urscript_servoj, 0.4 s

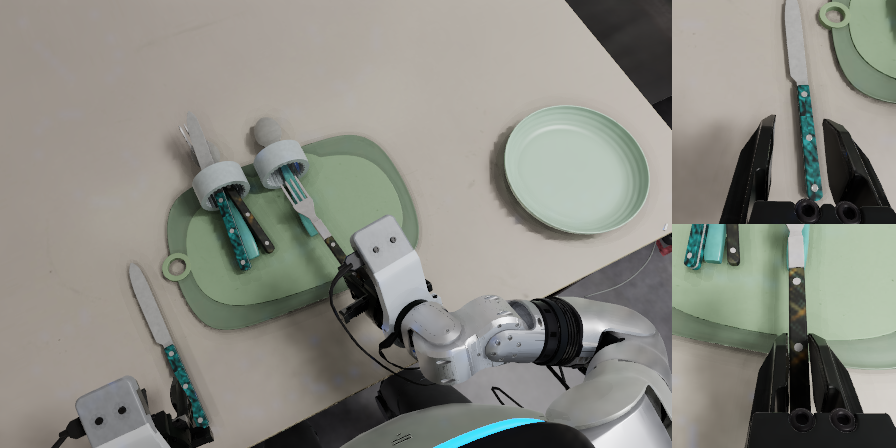R joints -17 -39 48 -46 84 28 -74, 243 -49 55, 74 21 -64, 18 -98 -10, 12. L joints 50 74 9 -57 -76 15 40, 200 200 67, 78 -1 -63, -2 -100 -1, 30. Camera 86 39 675, 34 -14 -93, -38 -92 0
servoj([-0.2967, -0.6880, 0.8305, -0.7974, 1.4628, 0.4943, -1.3001]) # right
rq_move(218) # right
servoj([0.8753, 1.2861, 0.1649, -0.9943, -1.3237, 0.2643, 0.7063]) # left
rq_move(162) # left

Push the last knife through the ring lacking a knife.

rq_move(255) # right
servoj([0.8804, 1.4343, -0.0523, -1.0367, -1.2571, 0.0596, 0.8173]) # left
rq_move(166) # left
